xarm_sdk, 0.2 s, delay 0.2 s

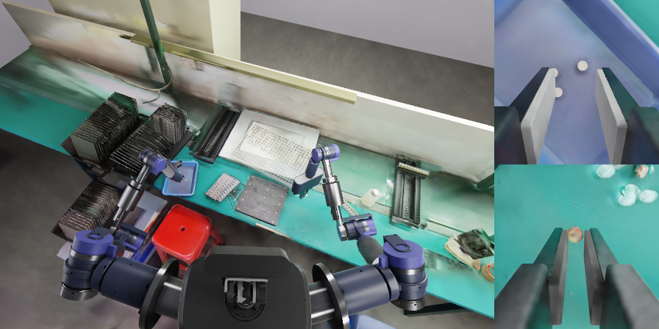R 475 -283 73, -14 2 -99, 51 -86 -9, 9. L 575 357 81, 27 -24 -93, -71 -71 -2, 24. Camera -119 6 1272, 54 0 -84, 3 -100 2
right.set_servo_cartesian([475.3, -283.0, 72.8, -175.0, 6.5, 31.1])
right.set_gripper_position(89)
left.set_servo_cartesian([574.6, 357.3, 80.9, -178.9, -21.3, -45.4])
left.set_gripper_position(229)

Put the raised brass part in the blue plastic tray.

right.set_servo_cartesian([481.7, -190.1, 104.8, -144.0, -13.2, 27.9])
right.set_gripper_position(32)
left.set_servo_cartesian([546.9, 249.2, 90.9, -172.8, -44.1, -68.3])
